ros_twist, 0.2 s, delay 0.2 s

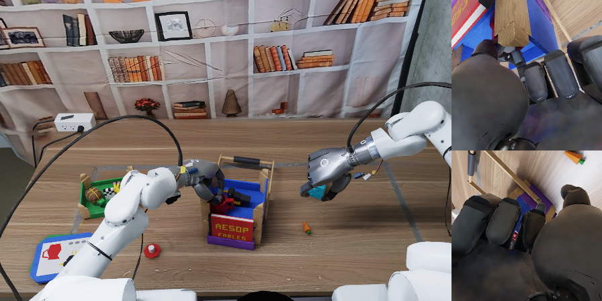R 481 -212 164, 24 1 -97, -28 -96 -8, 32, tips -61 -143 232, -59 -184 231, -28 -136 138, -7 -141 132, 7 -152 120. L 497 50 151, -6 -26 -96, 99 -12 -2, 13, tips -59 156 217, -61 178 218, -32 148 126, -15 158 120, 5 162 111. Camera -182 47 963, 73 -2 -68, -4 -100 -1

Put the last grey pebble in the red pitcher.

right_twist: {linear: {x: 0.006, y: 0.002, z: -0.125}, angular: {x: -0.10, y: -0.15, z: 0.41}}
right_gripper: {position: 0.034}
right_thumb: {thumb_x: 0.000, thumb_y: 0.000, thumb_z: 0.000}
right_index: {index_x: 0.000, index_y: 0.000, index_z: 0.000}
right_middle: {middle_x: 0.000, middle_y: 0.000, middle_z: 0.000}
right_ring: {ring_x: 0.000, ring_y: 0.000, ring_z: 0.000}
right_little: {little_x: 0.000, little_y: 0.000, little_z: 0.000}
left_twist: {linear: {x: 0.000, y: 0.000, z: 0.000}, angular: {x: 0.00, y: 0.00, z: 0.00}}
left_gripper: {position: 0.011}
left_thumb: {thumb_x: 0.000, thumb_y: 0.000, thumb_z: 0.000}
left_index: {index_x: 0.000, index_y: 0.000, index_z: 0.000}
left_middle: {middle_x: 0.000, middle_y: 0.000, middle_z: 0.000}
left_ring: {ring_x: 0.000, ring_y: 0.000, ring_z: 0.000}
left_little: {little_x: 0.000, little_y: 0.000, little_z: 0.000}
